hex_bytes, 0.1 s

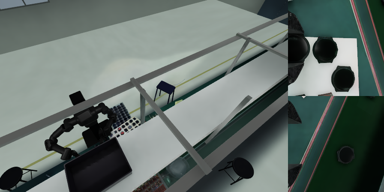R -772 1964 448, 35 91 -23, -54 -1 -84, 74. L -575 2021 718, 9 94 -33, -97 1 -24, 56. Camera 2054, 0 78 63, 100 0 0

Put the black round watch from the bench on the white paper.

80080080080080080050E7F98008328008008008B9
